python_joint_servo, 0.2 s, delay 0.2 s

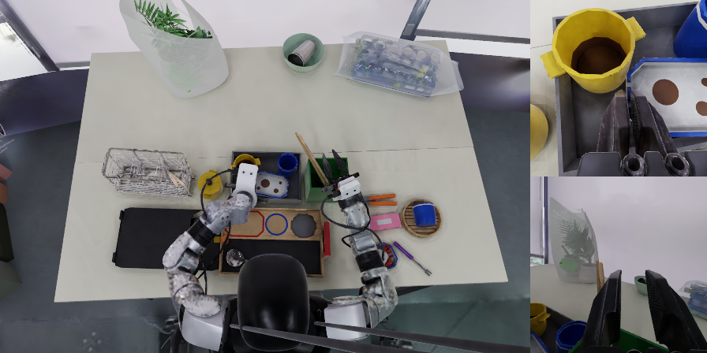R joints -23 -36 14 6 34 -23 7, 389 -154 185, 88 35 32, 33 -94 13, 20. L joints -54 30 -38 4 -83 46 49, 381 41 41, 68 -17 -72, -22 -98 2, 3. Camera -26 20 1103, 37 -1 -93, -3 -100 0
right.servo_j([-0.396, -0.633, 0.244, 0.111, 0.593, -0.401, 0.115])
right.gripper.move(0.020)
left.servo_j([-0.944, 0.532, -0.663, 0.067, -1.446, 0.810, 0.860])
left.gripper.move(0.003)

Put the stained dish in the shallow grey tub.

left.servo_j([-0.929, 0.507, -0.702, 0.109, -1.375, 0.762, 0.798])
left.gripper.move(0.000)
